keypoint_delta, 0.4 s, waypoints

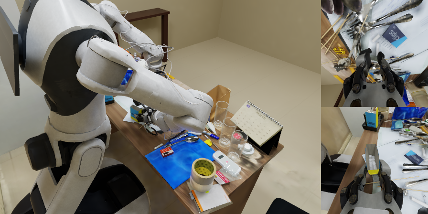R -123 727 875, -68 38 63, 68 0 73, 28. L -19 740 1096, 9 98 -15, -87 0 -50, 16. Camera 784, 0 61 79, 100 0 0

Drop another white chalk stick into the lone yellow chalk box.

R500500500503500504497500497 L484495501505498491509498503
